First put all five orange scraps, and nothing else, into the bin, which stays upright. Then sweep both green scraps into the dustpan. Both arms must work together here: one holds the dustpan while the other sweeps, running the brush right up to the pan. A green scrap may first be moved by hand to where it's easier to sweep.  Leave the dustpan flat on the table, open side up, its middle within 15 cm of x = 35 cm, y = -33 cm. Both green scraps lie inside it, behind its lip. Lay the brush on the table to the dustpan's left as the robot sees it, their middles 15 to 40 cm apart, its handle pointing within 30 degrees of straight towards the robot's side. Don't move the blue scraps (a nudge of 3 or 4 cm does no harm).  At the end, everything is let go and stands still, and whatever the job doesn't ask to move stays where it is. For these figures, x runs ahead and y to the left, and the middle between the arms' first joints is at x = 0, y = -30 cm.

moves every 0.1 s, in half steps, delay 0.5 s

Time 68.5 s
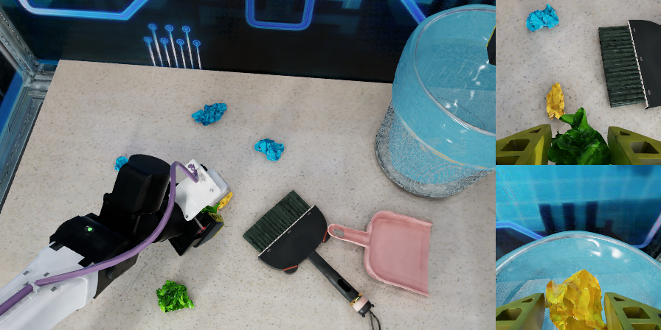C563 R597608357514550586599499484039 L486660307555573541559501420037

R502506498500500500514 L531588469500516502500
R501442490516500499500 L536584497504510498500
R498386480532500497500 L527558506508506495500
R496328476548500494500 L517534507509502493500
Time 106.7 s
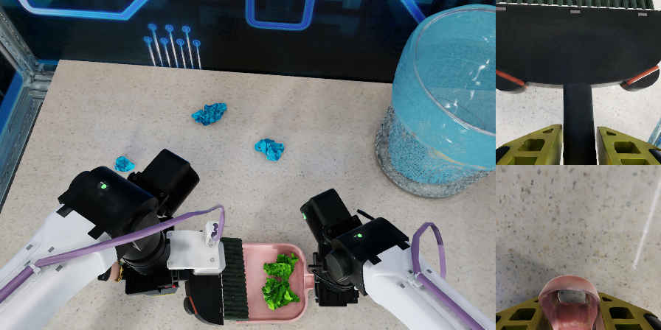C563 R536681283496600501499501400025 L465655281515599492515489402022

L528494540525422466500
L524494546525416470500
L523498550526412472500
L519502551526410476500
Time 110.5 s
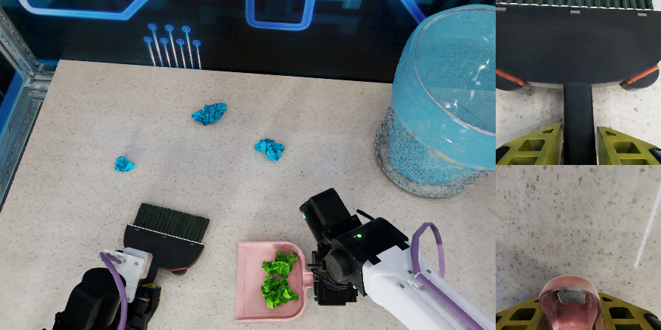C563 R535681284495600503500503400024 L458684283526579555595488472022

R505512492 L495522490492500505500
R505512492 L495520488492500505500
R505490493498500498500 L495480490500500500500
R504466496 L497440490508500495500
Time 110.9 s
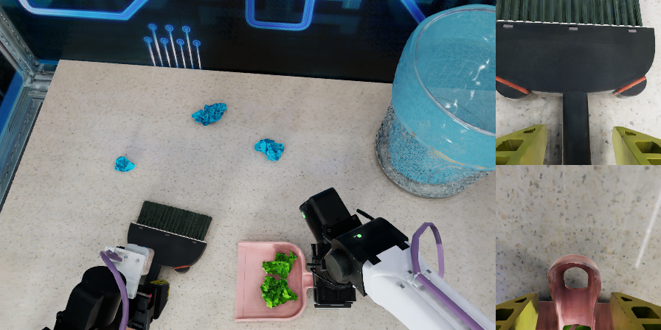C563 R535681284495600503500503400047 L459683285528576558595488471044

R504432496500500498505 L490408479508500495500
R503402494500500498505 L485394469
R503376494500500500512 L480400460494500503514
R509364485498500498510 L478408452487500507514
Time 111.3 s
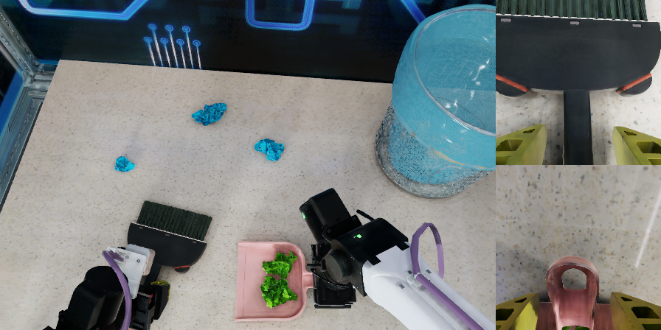C563 R535681284495600503500503400047 L458683284527577557595488471044

R512378479494500497511 L475432450479500510513
R515396471492500495507 L475452450477500512507
R515432467490498495500 L480478460481500510500
R515456469492500495500 L485490469485500507500
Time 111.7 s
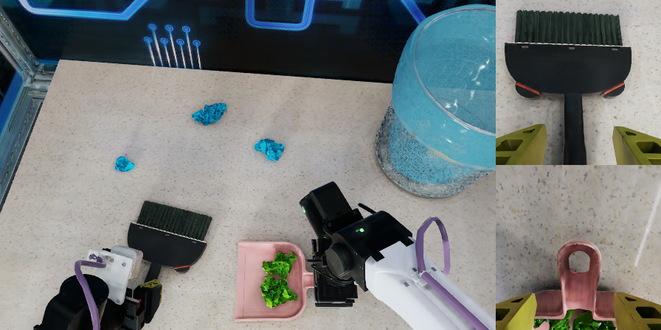C563 R534671286494600504500504400059 L457666282530572563595486470054

R514470473494500497500 L490490481492500505500
R510472481 L495482490
R507472485 L500476496
R507472487 L500474498
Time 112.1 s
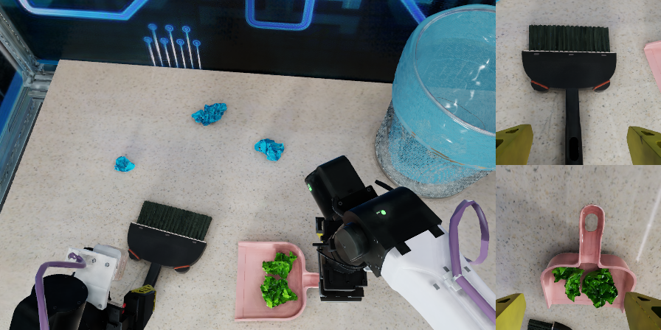C563 R534659286495600503500503400068 L455660277527577557595488471064

R505474492 L500476500
R503480494 L500486498
R502490498 L500496498
hold
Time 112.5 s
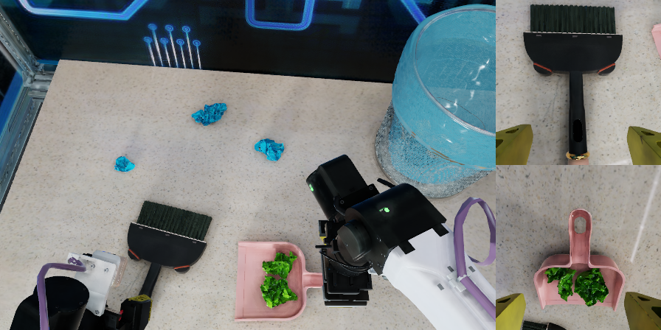C563 R535659284496600501500501400068 L454661275526580555595489471064

hold
R498504502
R498504502
R498504502
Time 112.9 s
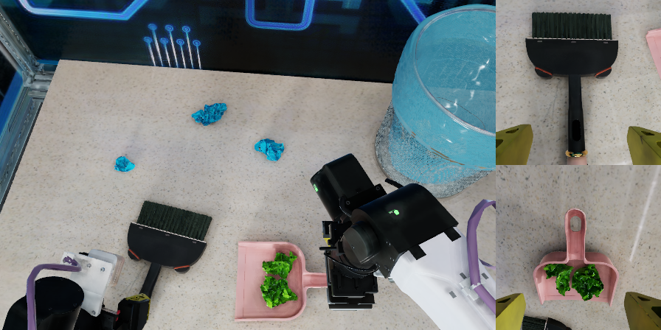C563 R536655283496600501500501400068 L454658275526579556595489471064

R498504502
R498504502
R498504502
hold
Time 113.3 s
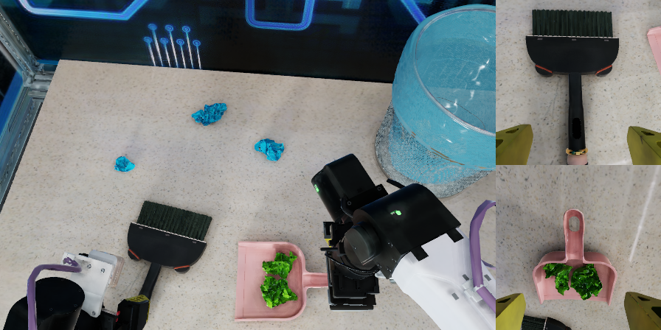C563 R536655283496600501500501400068 L454658275526579556595489471064

hold
hold
hold
hold
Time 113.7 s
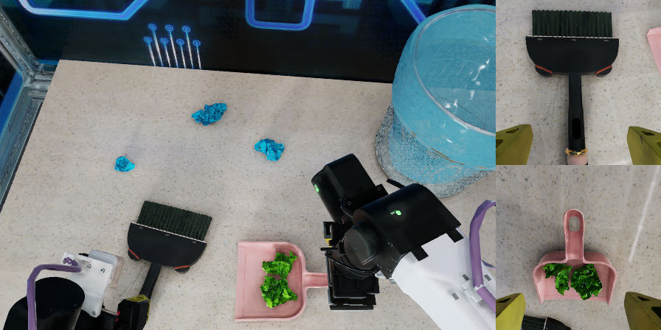C563 R536655283496600501500501400068 L454658275526579556595489471064

hold
hold
hold
hold
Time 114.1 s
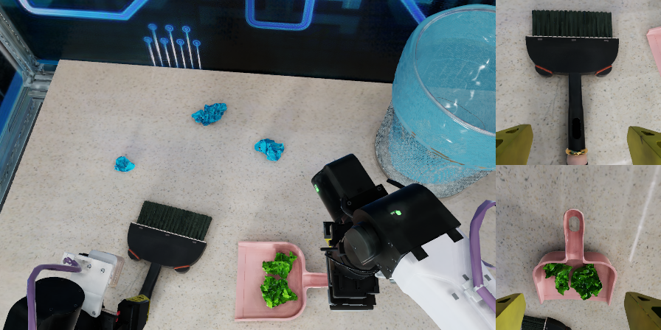C563 R536655283496600501500501400068 L454658275526579556595489471064

hold
hold
hold
hold
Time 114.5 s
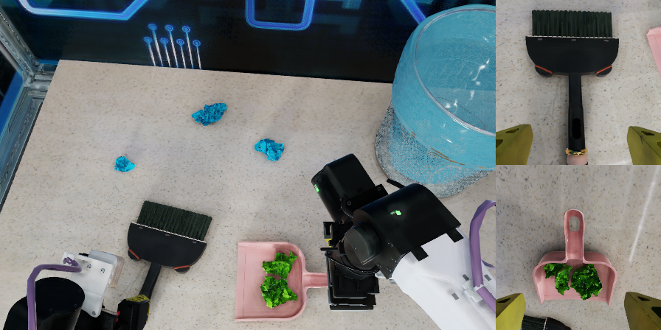C563 R536655283496600501500501400068 L454658275526579556595489471064

done
